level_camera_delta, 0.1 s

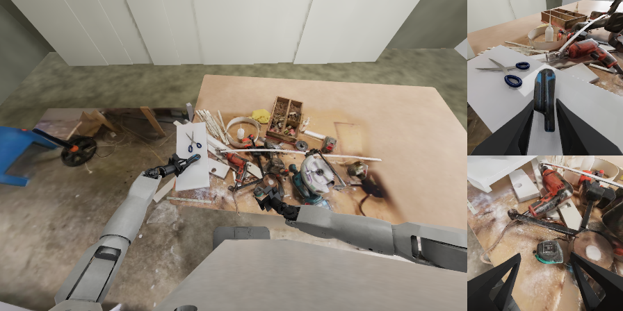R 155 867 183, -49 63 60, 77 0 63, 84. L -291 831 366, 64 50 58, 65 5 -76, 37. Base. Camera 949, -1 90 44, 100 1 0

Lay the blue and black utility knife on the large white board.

R513515499501503500501 L495510500499496500483 B500500500
